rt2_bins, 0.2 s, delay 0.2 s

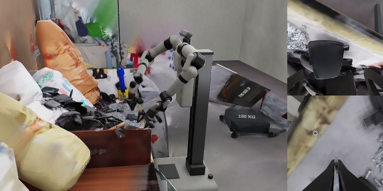R 381 -7 26, -2 -1 -100, 80 60 -2, 6. L 352 351 60, 58 -6 -81, -30 91 -28, 89. Camera 515 1853 816, -11 -93 -34, -99 12 0

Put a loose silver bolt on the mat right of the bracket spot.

0 128 128 123 128 128 128 255 128 128 128 128 128 128 2
